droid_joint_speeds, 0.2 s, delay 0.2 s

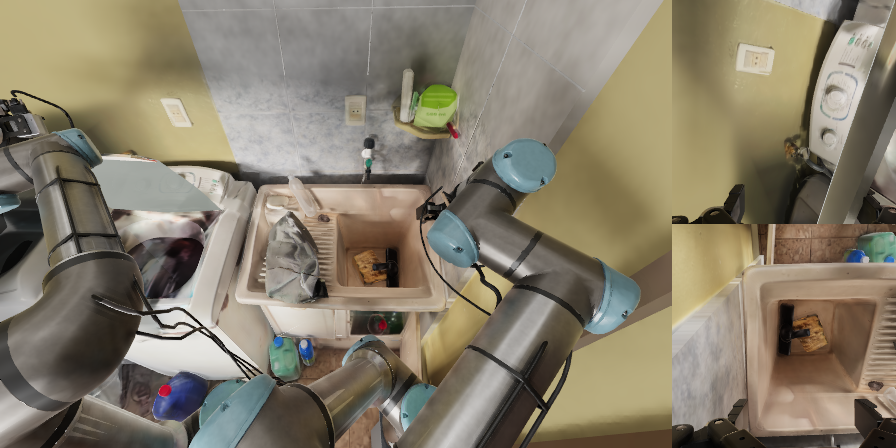R joints 45 -126 111 -95 -69 -41, 379 -265 854, 46 3 -89, 0 100 4, 88. L joints 131 -82 77 -139 -107 -78, 506 717 1002, 78 28 -56, -53 -19 -83, 88. Camera -75 -32 1354, 66 4 -75, 4 -100 -2

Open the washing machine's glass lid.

[0.00, 0.00, 0.00, 0.00, 0.00, 0.00, 0.00, 0.00, 0.00, 0.01, 0.00, 0.00, 0.00, 0.00]
